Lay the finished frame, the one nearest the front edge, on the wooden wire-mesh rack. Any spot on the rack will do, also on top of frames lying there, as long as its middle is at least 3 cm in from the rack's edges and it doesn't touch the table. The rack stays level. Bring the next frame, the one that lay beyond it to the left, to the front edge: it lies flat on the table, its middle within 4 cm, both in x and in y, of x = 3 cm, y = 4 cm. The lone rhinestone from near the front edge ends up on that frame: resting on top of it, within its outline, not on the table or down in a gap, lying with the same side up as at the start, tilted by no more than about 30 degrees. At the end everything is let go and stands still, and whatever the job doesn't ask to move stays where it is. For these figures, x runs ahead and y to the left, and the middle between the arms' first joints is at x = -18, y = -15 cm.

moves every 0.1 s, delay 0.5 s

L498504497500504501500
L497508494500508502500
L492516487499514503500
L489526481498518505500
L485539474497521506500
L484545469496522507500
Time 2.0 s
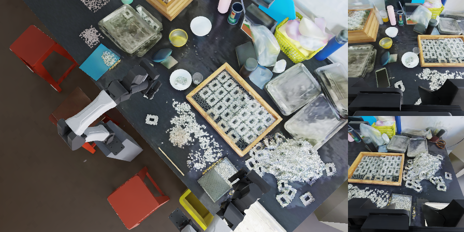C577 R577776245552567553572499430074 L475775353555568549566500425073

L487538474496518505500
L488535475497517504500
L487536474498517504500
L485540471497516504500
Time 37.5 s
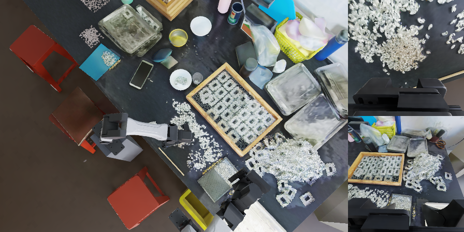C577 R577775245552567553572499430074 L485823289499600502527502404018

L501504502500504499500
L502503502500504499500
L501503502500504500500
L500502501500503500500
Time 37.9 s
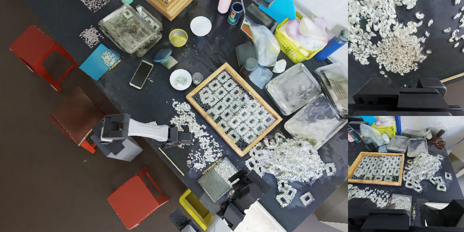C577 R577775245552567553572499430074 L484826289498600502524502403018

L500501501500503500500
L500501501500503500500
L500501502500503500500
L500501502500503500500
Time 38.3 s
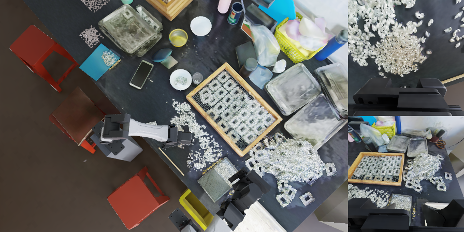C577 R577775245552567553572499430074 L484827289499600502524502403018

hold
hold
hold
L500502501
L500503501
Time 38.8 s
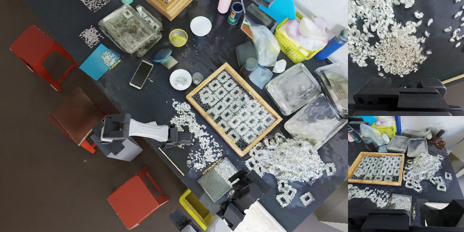C577 R577775245552567553572499430074 L484827289499600501522502402018

L500503501
L500504501
L500504501
L500504501
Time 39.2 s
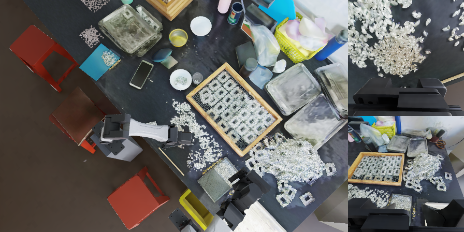C577 R577775245552567553572499430074 L484827289499600501521501402018

L500504501
L500504501
L500504501
L500504501
L500504501
L500504501
L500504501500500500495
L500504501500500500495
L500504501501500500495
L500504500500499500495
L500504500500499500495
L500504500500499500495
L499503500
L499503500
L499503500
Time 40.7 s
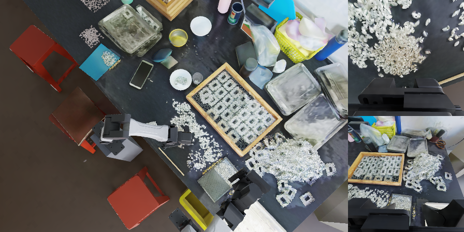C577 R577775245552567553572499430074 L484827289499600501520501402010

L499503500
L499503500
L499503500
L499503500
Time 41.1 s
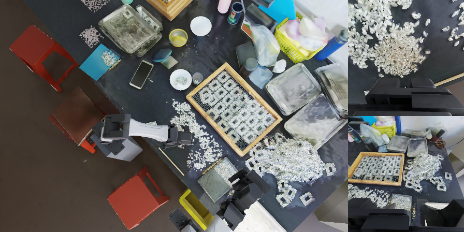C577 R577775245552567553572499430074 L485827289499600501520502402002

L499503500
L499503500
L499503500
L499503500
L499497500
L499491500
L499483500
L499474500
L496469503
L494464507
L486466515
L480465521
L473469529
L465476532
L468482525
L472486522
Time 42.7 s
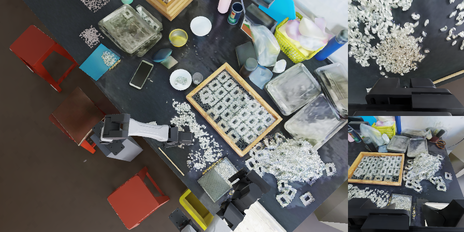C577 R577775245552567553572499430074 L484825290498600501519502402001

L477487519
L479487517
L483487516
L487488513
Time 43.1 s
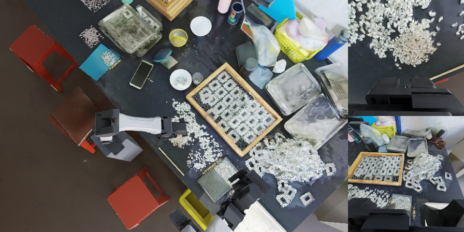C577 R577775245552567553572499430074 L478820298499600501522501402001

L488489511
L492489508
L494489506501500496500
L496490506501500496500
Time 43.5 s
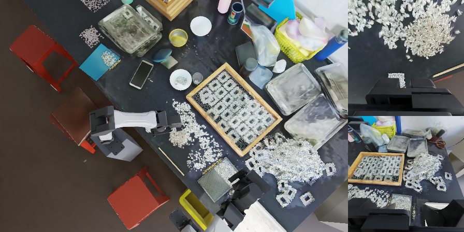C577 R577775245552567553572499430074 L471820304496600501521501402001

L495491507501500496500
L497491508501499496500
L498492508501499495500
L501491506501499494500
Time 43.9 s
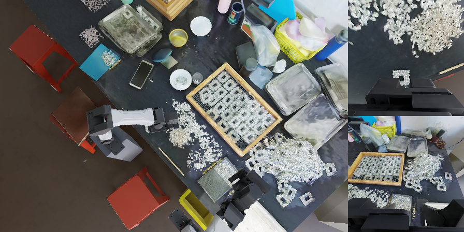C577 R577775245552567553572499430074 L467820307495600500520501402001

L502491505501499494500
L503490504501499494500
L503490503501499494500
L503489503501499495500
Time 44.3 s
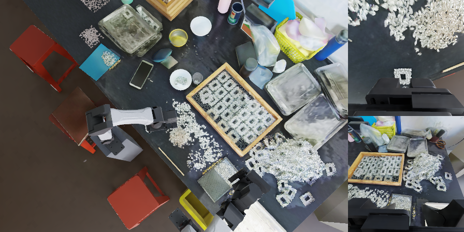C577 R577775245552567553572499430074 L465821308494600500519501402001

L503489502501499495500
L503488502501499495500
L503488502501499495500
L503490502501499496500
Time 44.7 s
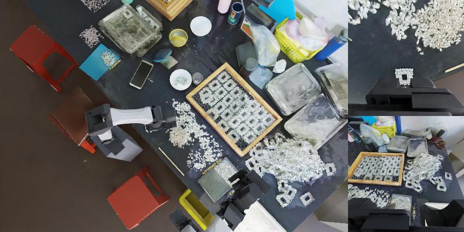C577 R577775245552567553572499430074 L464822309494600500519501402001

L502493501
L500497501
L500498500
L500498500
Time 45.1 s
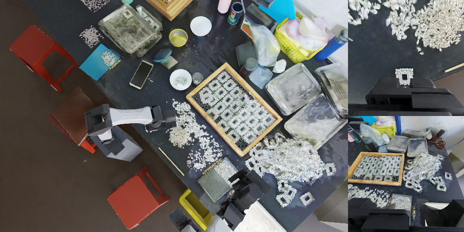C577 R577775245552567553572499430074 L465821309496600500519501402001

L500498500
L500498500
L500498500
hold
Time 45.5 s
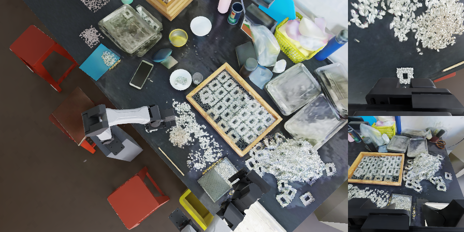C577 R577775245552567553572499430074 L465820309499600501520501402001

hold
hold
hold
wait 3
L499504500
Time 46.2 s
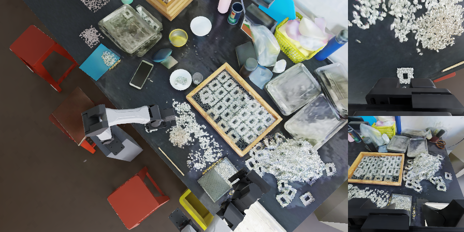C577 R577775245552567553572499430074 L465819310499600501520501402001

L498508500
L498508500
L497511500
L497514500
L497515500
L499516501
L501517501
L501516501
L501516501
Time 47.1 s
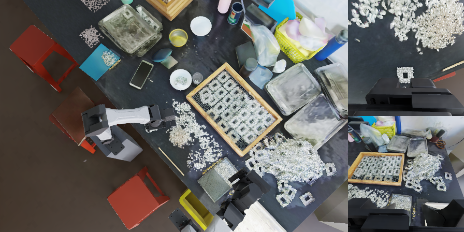C577 R577775245552567553572499430074 L464820309498600501520501402001

L501515501
L501514501
L500513500
L499513500
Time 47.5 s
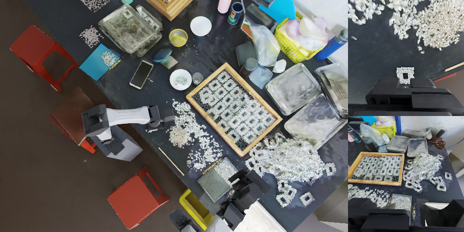C577 R577775245552567553572499430074 L464821309498600501520501402001

L499513500
L498513500
L499510500
L500507500
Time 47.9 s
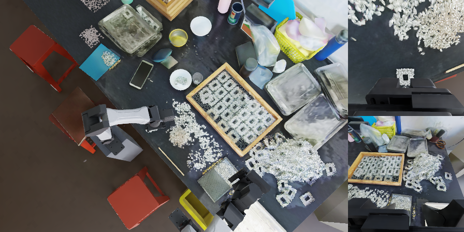C577 R577775245552567553572499430074 L464822310499600501520501402001

L501503501
hold
hold
hold
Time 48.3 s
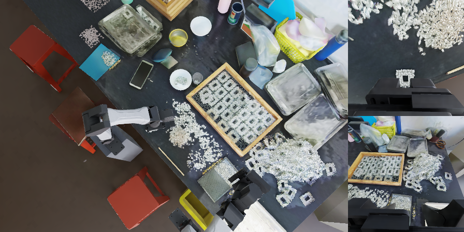C577 R577775245552567553572499430074 L464824309498600501520501402001

hold
L499500500500500500511
L499500500500500500511
L499500500500500500508
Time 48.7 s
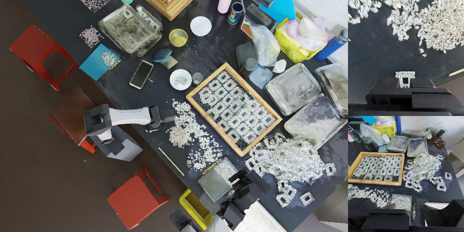C577 R577775245552567553572499430074 L464825310499600501520501402001

hold
hold
hold
hold
hold
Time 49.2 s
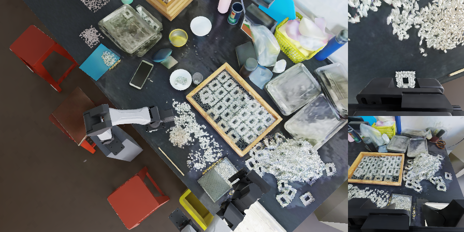C577 R577775245552567553572499430074 L464825310499600501520501402013

L500494500
L501489500
L501478500
L501466500
L501461500
L500460500
L496466499
L494472498
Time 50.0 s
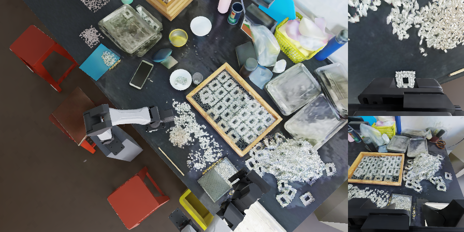C577 R577775245552567553572499430074 L464825310498600501520501402012

L493477498
L495480498
L497482499
L498483499
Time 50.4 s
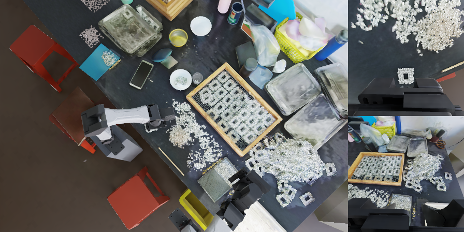C577 R577775245552567553572499430074 L466818310501600501520501402012

L499485499
L499485499
L500486500
L500486500
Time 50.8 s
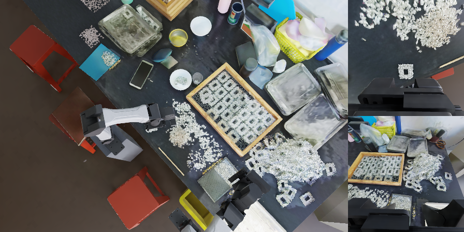C577 R577775245552567553572499430074 L465814310498600501520501402012

L500488500
L499493499
L498498499
hold
